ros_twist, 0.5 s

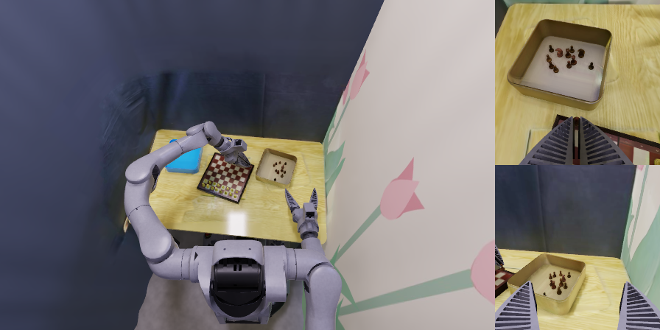R 354 -258 172, 93 0 -36, 1 -100 1, 119. L 536 -18 85, -4 -53 -85, -100 9 -1, 6. Camera -95 -33 1272, 47 1 -88, 0 -100 -1

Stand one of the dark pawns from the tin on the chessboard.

right_twist: {linear: {x: 0.000, y: 0.000, z: 0.000}, angular: {x: 0.00, y: 0.00, z: 0.00}}
right_gripper: {position: 0.119}
left_twist: {linear: {x: -0.003, y: 0.027, z: -0.017}, angular: {x: 0.00, y: 0.00, z: 0.00}}
left_gripper: {position: 0.001}
